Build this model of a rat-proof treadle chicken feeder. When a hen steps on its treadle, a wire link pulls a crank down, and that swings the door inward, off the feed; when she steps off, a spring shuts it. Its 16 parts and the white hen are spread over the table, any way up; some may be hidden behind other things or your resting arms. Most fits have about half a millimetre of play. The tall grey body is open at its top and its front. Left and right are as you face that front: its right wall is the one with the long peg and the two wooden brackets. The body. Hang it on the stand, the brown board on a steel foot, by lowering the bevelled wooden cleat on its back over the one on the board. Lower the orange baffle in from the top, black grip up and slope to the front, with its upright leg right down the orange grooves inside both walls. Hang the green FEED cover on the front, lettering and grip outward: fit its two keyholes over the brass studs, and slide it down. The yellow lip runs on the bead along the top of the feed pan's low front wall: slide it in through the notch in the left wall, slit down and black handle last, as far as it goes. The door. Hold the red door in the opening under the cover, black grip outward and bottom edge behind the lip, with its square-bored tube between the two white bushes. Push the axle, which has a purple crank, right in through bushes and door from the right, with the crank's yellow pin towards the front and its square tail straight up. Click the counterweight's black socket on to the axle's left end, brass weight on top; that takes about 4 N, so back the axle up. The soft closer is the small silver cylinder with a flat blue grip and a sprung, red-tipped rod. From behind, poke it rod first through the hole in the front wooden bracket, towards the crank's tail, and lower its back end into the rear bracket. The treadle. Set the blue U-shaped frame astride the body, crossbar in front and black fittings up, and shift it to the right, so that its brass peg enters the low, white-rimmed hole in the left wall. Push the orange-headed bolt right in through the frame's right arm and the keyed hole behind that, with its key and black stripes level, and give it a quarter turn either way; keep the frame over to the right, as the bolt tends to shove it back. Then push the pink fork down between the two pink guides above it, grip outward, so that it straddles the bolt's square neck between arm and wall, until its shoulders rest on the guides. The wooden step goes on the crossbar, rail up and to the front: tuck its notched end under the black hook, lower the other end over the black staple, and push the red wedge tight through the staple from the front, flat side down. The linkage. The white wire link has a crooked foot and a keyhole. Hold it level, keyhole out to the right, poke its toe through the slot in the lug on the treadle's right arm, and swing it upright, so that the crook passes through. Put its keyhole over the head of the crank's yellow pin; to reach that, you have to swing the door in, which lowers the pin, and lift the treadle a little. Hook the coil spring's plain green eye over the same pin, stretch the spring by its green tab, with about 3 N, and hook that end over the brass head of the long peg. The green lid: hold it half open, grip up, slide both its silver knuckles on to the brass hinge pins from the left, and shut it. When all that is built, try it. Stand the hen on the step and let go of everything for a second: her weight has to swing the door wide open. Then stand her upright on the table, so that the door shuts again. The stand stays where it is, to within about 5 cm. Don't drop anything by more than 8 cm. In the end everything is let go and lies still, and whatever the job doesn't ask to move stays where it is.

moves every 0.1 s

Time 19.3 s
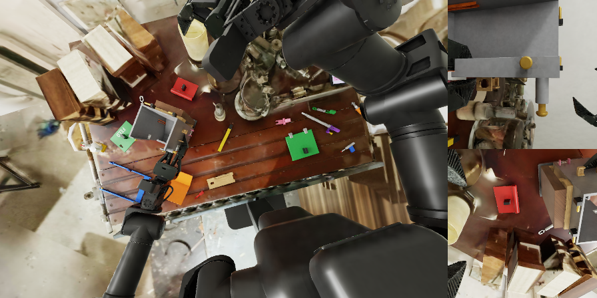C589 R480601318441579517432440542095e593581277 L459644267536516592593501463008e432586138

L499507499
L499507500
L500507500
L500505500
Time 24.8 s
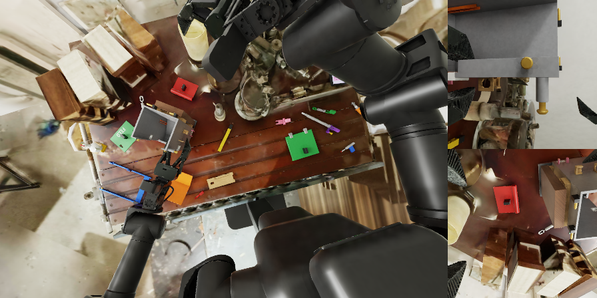C589 R480601318441579517432440542095e593581277 L458646265536515592593501463040e433586137

L489496472500500500522
L486495466499500500509
L482500454496499501500
L480505444493499502500
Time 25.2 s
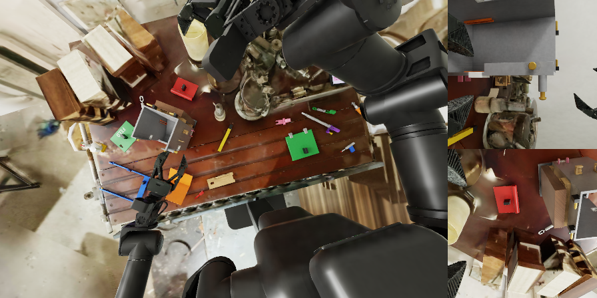C589 R480601318441579517432440542095e593581277 L452645249536518591593501463055e440582126

L479510438491499503500e532477463
L478512438491499504500e532480468
L477514438491499504500
L476515438491499504500
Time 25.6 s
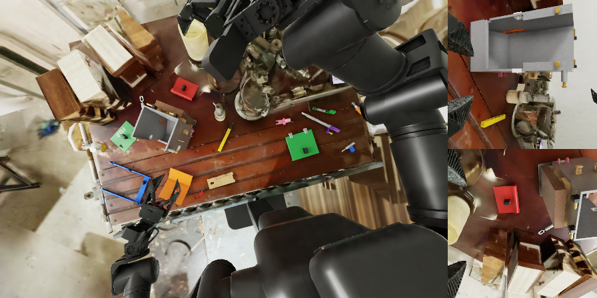C589 R480601318441579517432440542095e593581277 L445650224535531588593501463055e452574115

L476517438491498503500
L477519438491498503500e521493486
L478522439489499504500e520497488
L478523441489499505500
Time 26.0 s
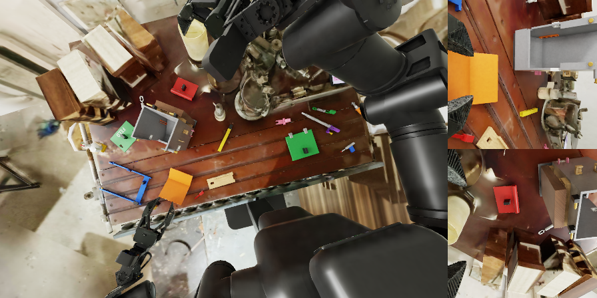C589 R480601318441579517432440542095e593581277 L436658198533545583593500463055e459570110

L486521455490499505500
L495520466490499504500
L500511483494499502500
L500504494
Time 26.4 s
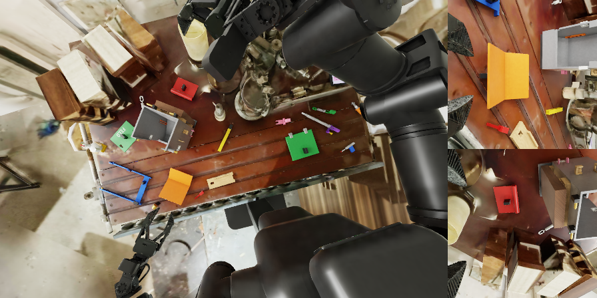C589 R480601318441579517432440542095e593581277 L434664187529555578594500465055e462568109

hold
hold
hold
L502504505500500500461
